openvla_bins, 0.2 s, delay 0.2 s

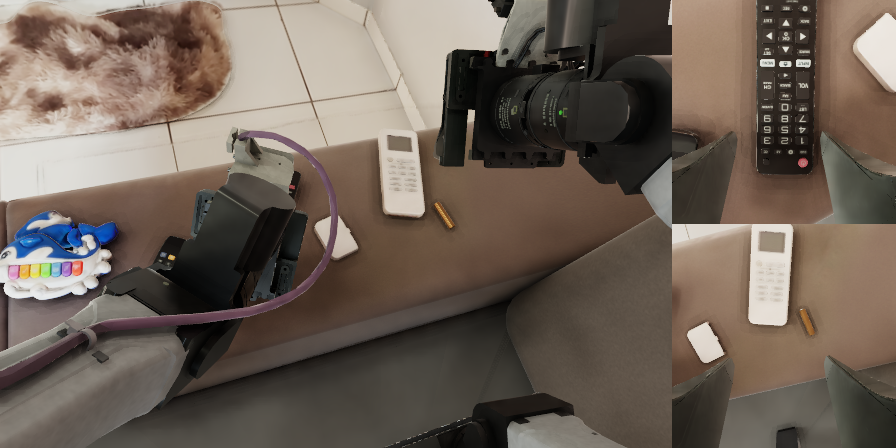R 143 -84 502, -17 -23 96, 99 -1 17, 68. L -101 36 572, 5 -31 95, 97 24 3, 63. Camera 578, 15 -45 -88

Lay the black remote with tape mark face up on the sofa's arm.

128 128 128 128 128 128 199 115 133 111 122 124 126 242
